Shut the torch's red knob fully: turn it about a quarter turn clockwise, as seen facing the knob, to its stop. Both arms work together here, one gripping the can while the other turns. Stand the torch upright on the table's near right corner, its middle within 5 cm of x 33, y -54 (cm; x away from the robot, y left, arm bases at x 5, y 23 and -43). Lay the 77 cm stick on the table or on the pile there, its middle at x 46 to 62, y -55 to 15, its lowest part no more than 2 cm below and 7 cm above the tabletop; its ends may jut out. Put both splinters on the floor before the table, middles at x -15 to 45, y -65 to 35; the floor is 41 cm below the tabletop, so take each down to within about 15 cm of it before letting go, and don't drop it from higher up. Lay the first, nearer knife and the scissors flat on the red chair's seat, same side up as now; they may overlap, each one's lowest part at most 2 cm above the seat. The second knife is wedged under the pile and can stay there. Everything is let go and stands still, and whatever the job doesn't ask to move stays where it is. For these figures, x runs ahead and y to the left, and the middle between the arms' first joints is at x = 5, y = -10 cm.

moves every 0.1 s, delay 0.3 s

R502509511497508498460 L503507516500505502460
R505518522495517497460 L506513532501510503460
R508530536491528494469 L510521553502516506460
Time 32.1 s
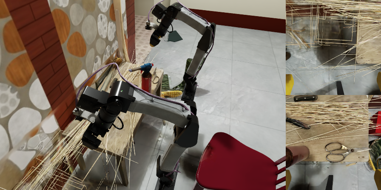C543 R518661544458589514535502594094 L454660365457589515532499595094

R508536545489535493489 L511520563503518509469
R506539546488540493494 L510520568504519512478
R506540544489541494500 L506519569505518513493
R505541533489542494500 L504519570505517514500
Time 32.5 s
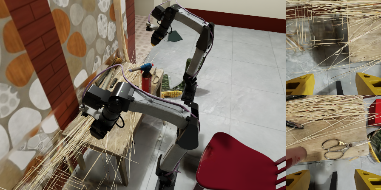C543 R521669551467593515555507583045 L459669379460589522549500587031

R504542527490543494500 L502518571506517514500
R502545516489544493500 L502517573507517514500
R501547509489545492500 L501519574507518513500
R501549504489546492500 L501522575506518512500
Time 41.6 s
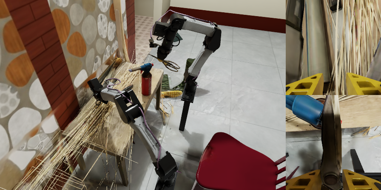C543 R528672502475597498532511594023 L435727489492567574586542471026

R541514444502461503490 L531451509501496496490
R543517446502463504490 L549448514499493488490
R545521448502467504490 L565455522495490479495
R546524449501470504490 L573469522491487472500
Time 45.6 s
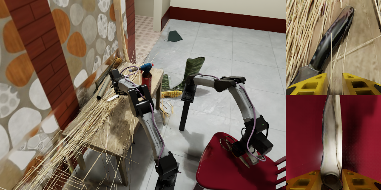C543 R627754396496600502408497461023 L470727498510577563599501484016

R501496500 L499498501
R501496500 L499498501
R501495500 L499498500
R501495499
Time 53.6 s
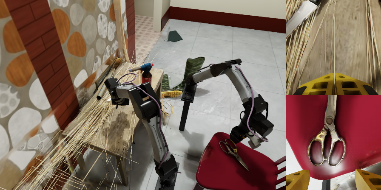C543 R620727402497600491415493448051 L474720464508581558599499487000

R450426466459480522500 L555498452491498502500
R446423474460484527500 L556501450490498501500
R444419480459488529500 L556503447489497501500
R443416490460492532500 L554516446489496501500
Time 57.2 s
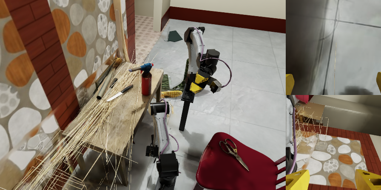C543 R557652423439498421516402490051 L523791429507584554599501485094

R496490503494503498500 L498430517509493499500
R497492502495502499500 L498432514507492499500
R498494502496501499500 L499434513506493499500
R499496501 L499437509505493498500
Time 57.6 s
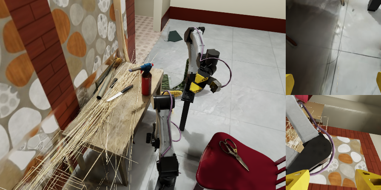C543 R556651424438497422515402492051 L523763437506573568599502489094

R499498501 L498441506503492498500
R499498501 L495445508503493497500
L492445514505494497500
L478453530511498497500
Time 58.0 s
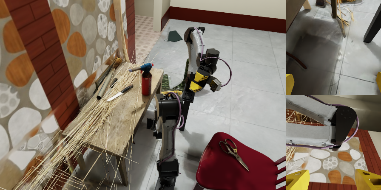C543 R556650424437495422515401494051 L524736446504560580600503493094

L467461541517502496500
L452478550522506496500
L451488557528512497500
L458490559530516498500
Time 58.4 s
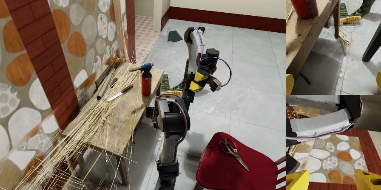C543 R556650424437495423515401494051 L518717454503548588600500497094

L465484559533517500500
L482479553528515502500
L496483546522511502500
L506493538513507501500
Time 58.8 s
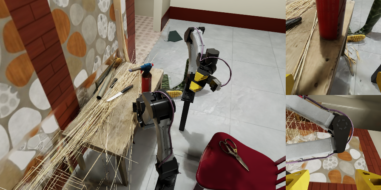C543 R555650424437494423515401495051 L501721471512529595599495489094

L509504536507504499500
L509510525502502498500
L506511514
L501509505
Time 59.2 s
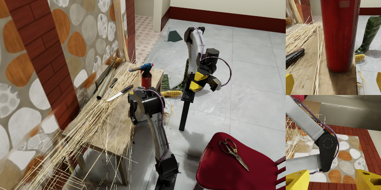C543 R555650424437494423515401496051 L498717485520511597598501480094

L499509504
L498509504
L499509504
L499509504
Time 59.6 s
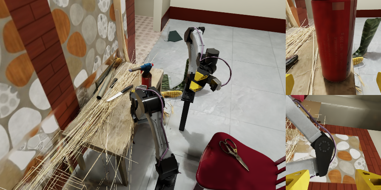C543 R555650424437494423515401495051 L501718487522511597598501478094

L498509504
L498509504
L498509504
L499509504
L499509504
L499508504
L499505504
L499505504
L499505504
L499505504
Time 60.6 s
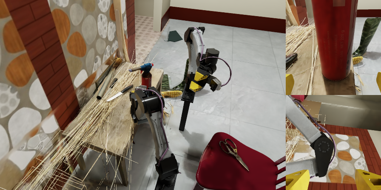C543 R555650424437494423515401495051 L501718487522511597598500478094

L499505504
L499505504
L500505503
L500503501
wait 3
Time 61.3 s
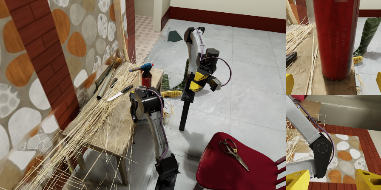C543 R555650424437494423515401495051 L501720488521512597598498479094

L504502514
L508505527
L511508540
L513513544
L508515538496499499500
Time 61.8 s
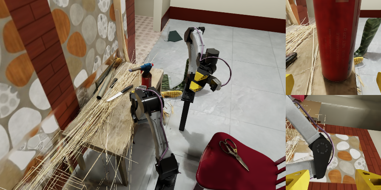C543 R555650424437494423515401495051 L501719491521509597598500479094

L504516531495498498500
L501516522494498498500
L500515518494498498500
L501513510495499499460
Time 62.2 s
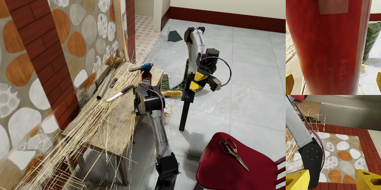C543 R555650424437494423515401495051 L506720505522507597597501477094

L500511504495499499460
L500511500496499499460
L499510500496499499460
L500510500496499499460
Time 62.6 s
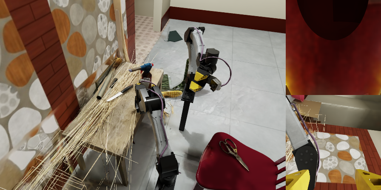C543 R555650424437494423515401495051 L506721510521508597598500478065

L500510500496499499460
L499498502498499500490
L498487504500499500490
L498475506503499501490
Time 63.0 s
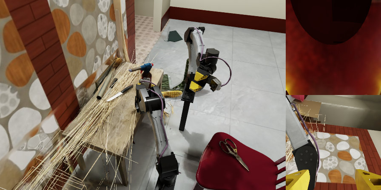C543 R555650424437494423515401495051 L506721510521508597598500478065

L497463507505499502490
L497441506505499502490
L497420504506500502490
L493408483507503502490
L488398463512505504490
L485403442515509505490
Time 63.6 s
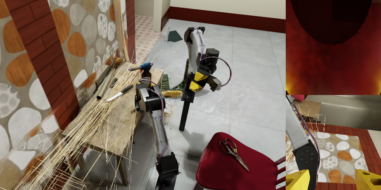C543 R555650424437494423515401495051 L506720510521513597598498479065

L478414431517511505490
L477428426517512506490
L483436424517514507490
R486500504500505500500 L491436424517517508490
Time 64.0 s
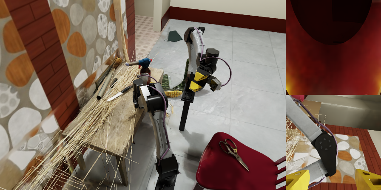C543 R555650424437494423515401495051 L501706496525515596597495475065

R472500508500510500500 L495433423519518510490
R453500516500517500500 L495432423520519511490
R444500521500520500500 L496437422519519512490
R440500528500522500500 L499446432517518512490
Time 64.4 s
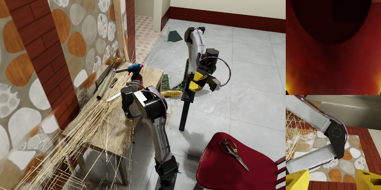C543 R551650426433494426514401495051 L492701472532512594594489469065

R440500531500522500500 L504455441514517512490
R444500535500522500500 L510465462511514511490
R446499537500522500500 L513472477509511509490
R448499536500520500500 L513476488508508508490
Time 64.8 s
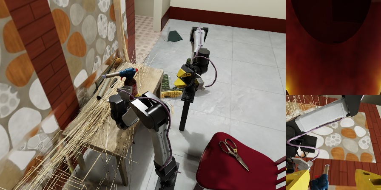C543 R531650436416494446512401491051 L484690452541503591591496459065

R448499534500518500500 L510478491507505508490
R454496516499511500500 L508480493506503507490
R461491497498503501500 L507481493506502507490
R478486486497497502500 L506487494504502505490
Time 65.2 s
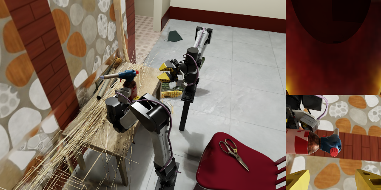C543 R512651452404496471509401486051 L485688448547501588588498453065

R491484486496495503500 L505494494502501503490
R499485491495495503500 L504500495501501502490
R500486493496496502500 L504506495499501500490
R500487494496497502500 L503503496
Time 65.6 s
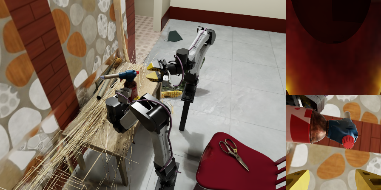C543 R503653453403498477506402484051 L486688448548501588588498452065

R500487494496497502500 L502501496
R500488495497498502500 L502497496502501502490
R500488495497498502500 L503495496503501503490
R500487495497498502500 L503495496503501504490
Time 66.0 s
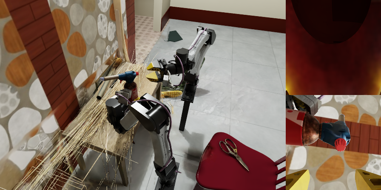C543 R503652452403497475507401485051 L486690447548502588588494452065

R500488495497498502500 L503494497503501504490
R500488495497498502500 L502492497504501504490
R500487495497498502500 L502492497503501504490
R500487495497498502500 L502492497504501504490
